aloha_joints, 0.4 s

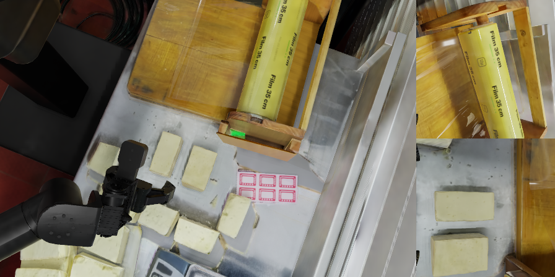R joints -21 -68 39 -130 -5 40 60, 337 -198 162, 2 41 -91, 100 6 5, 95. L joints 57 8 49 -160 27 47 -34, 263 331 255, 77 -23 -59, -28 -96 1, 95. Camera 509 -245 1235, -7 17 -98, 92 38 0
[0.994, 0.135, 0.848, -2.794, 0.463, 0.826, -0.601, 1.00, -0.360, -1.183, 0.681, -2.266, -0.087, 0.698, 1.052, 1.00]

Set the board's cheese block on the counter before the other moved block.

done
